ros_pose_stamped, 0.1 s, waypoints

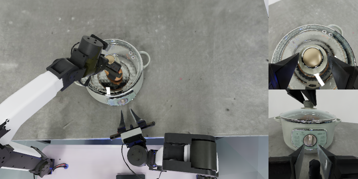R 194 -4 94, 94 31 -12, 32 -95 0, 29. L 358 55 184, 52 -36 -77, -56 -83 0, 64. Camera -12 -36 913, 34 0 -94, 1 -100 0
right_pose: {position: {x: 0.1938, y: -0.0038, z: 0.0940}, orientation: {x: -0.740, y: -0.119, z: -0.653, w: 0.107}}
right_gripper: {position: 0.0293}
left_pose: {position: {x: 0.3581, y: 0.0552, z: 0.1841}, orientation: {x: 0.900, y: -0.277, z: 0.322, w: 0.099}}
left_gripper: {position: 0.0638}

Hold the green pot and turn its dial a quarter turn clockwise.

right_pose: {position: {x: 0.1934, y: -0.0038, z: 0.0938}, orientation: {x: -0.742, y: -0.124, z: -0.650, w: 0.109}}
right_gripper: {position: 0.0276}
left_pose: {position: {x: 0.3413, y: 0.0717, z: 0.2096}, orientation: {x: 0.902, y: -0.277, z: 0.317, w: 0.099}}
